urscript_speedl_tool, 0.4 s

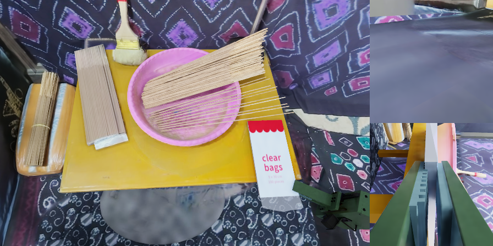R 259 525 77, -90 2 43, -2 -100 1, 5. L -488 183 164, -7 62 78, 5 78 -62, 86. Camera 782, 2 91 41, 100 -2 0

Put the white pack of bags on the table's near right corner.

speedl(in_tool([0.000, -0.004, -0.001, -0.01, -0.01, -0.01]), a=5) # right
rq_move(137) # right
speedl(in_tool([0.000, 0.000, 0.000, 0.00, 0.00, 0.00]), a=5) # left
rq_move(1) # left
